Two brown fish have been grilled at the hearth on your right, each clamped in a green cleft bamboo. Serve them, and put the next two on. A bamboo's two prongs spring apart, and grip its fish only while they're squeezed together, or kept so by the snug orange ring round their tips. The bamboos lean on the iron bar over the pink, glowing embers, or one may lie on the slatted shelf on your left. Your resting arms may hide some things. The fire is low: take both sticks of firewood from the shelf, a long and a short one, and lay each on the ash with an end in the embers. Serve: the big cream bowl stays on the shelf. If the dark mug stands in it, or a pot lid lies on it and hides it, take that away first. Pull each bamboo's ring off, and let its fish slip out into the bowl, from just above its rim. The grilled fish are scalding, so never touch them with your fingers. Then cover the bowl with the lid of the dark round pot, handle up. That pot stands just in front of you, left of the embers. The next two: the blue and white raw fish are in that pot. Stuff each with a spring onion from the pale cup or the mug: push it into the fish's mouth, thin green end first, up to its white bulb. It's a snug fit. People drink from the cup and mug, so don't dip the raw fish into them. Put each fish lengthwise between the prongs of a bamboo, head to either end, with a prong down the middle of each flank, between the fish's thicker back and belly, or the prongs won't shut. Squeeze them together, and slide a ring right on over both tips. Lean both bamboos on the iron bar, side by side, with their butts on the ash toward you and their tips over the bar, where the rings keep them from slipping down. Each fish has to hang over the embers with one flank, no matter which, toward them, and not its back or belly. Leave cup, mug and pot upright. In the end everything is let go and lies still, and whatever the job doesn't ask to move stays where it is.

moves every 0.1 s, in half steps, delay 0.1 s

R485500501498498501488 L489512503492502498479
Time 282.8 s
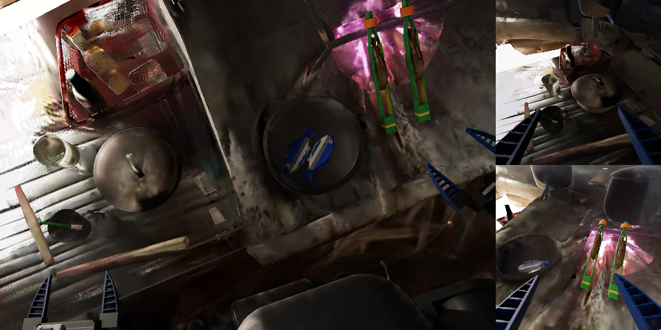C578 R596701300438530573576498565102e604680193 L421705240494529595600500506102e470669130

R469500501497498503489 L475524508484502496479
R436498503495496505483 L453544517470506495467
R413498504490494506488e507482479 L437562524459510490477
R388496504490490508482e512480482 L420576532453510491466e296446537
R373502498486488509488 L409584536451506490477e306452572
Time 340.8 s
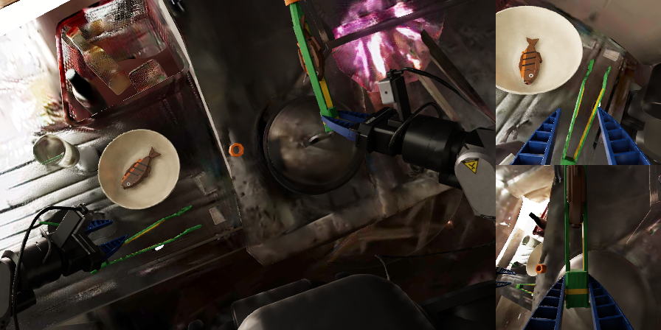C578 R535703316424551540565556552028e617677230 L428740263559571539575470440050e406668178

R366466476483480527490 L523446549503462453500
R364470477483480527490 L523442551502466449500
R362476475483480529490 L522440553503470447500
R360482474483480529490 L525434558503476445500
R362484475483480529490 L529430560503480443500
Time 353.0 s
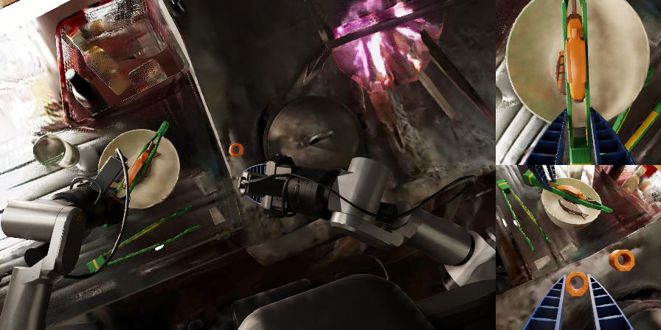C578 R497727288435572523513481597028e601687243 L425751283517594529587500450028e411676198

R500500500500500500520 L500502502
R500500500500500500520 L500504502
R500500500500500500516 L500502500500502500520
L500502498500502500520
L500502498498500500516
hold
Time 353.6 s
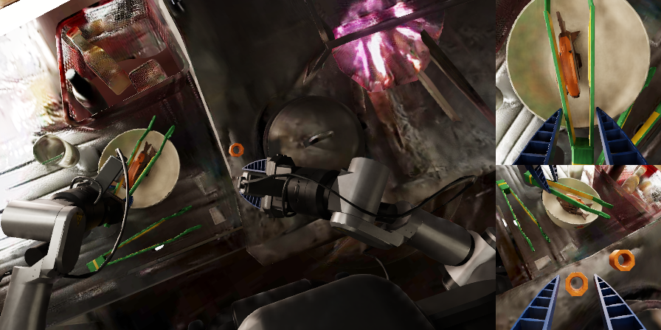C578 R497727288435572523513481597046e601687243 L425751284517594529586500450046e411676198

hold
hold
hold
hold
hold
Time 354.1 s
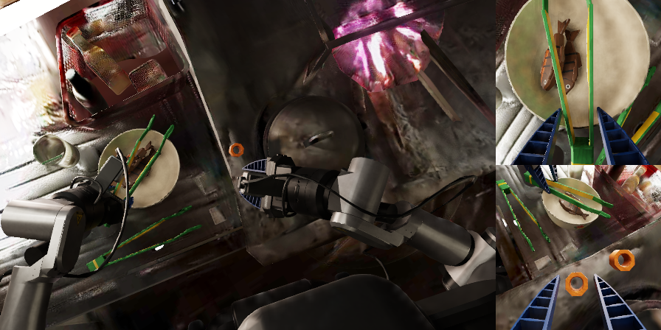C578 R497727288435572523513481597046e601687244 L425751284517594529586500450047e411676198

R507484498
R512468493
R532440495499496498500
R552424496498490493500
R587424523502476484500 Le492490500
R612438539500464475500e584368588 Le490488500
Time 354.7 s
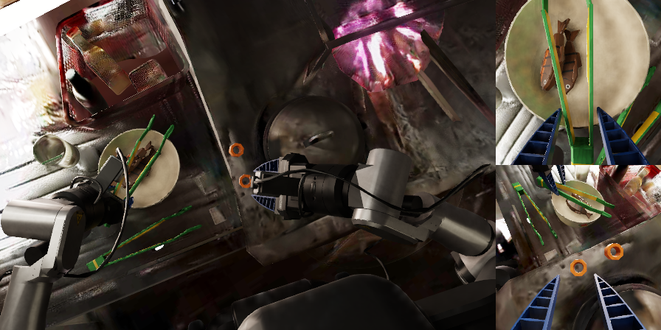C578 R506716285436575514505485599046e608681247 L426751284517594529586500450047e411676198

R628458560503486486500e602370523
R632472565506508501500
R639502546502530517500
R641512548503548532500
R645522537499554537500
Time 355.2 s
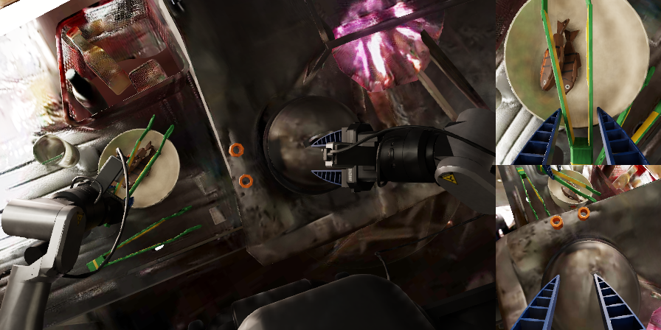C578 R536707297433572517505482598046e627660240 L426751284517594529586500450047e410675199

R646522542499558537500
R642520541501558537500
R640518542503556540500
R626516539502550535500
R613514536501544531500
